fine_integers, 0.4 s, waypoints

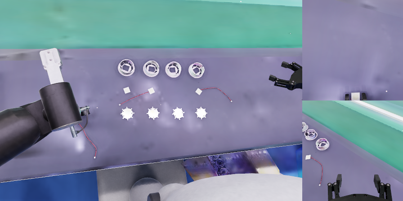R 371 -382 136, 66 49 -57, 60 -80 0, 69. L 286 278 20, 12 3 -99, 27 -96 0, 28. Camera 158 191 707, 23 -22 -95, -10 -98 20
37100,-38239,13625,-24242,-8125,-12642,6862,28604,27810,2013,-30908,-4311,-1919,2771

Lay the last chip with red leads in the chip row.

37097,-38243,13622,-24245,-8123,-12638,6939,28594,27737,1004,-30915,-4296,-1854,2287
